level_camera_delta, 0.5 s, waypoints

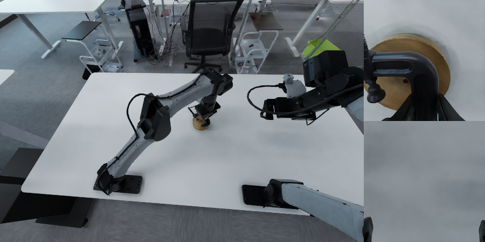R 331 412 261, 1 94 33, 100 1 -4, 98. L 98 565 352, 1 100 -1, 88 0 48, 21. Camera 620, -4 86 50, 100 4 0

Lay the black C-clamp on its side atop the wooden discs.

R500500500500499499501 L500518498498501502486
